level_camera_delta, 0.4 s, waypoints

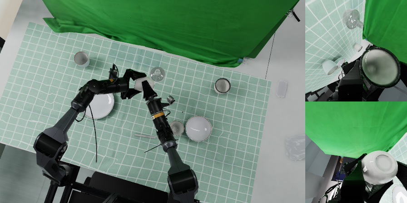R -26 1082 280, -36 -8 93, 7 99 12, 69. L -51 1081 290, 84 48 24, 24 -74 63, 74. Camera 1299, 0 98 19, 100 0 0

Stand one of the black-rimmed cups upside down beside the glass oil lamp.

R500499500500500500459 L500500500500500500525
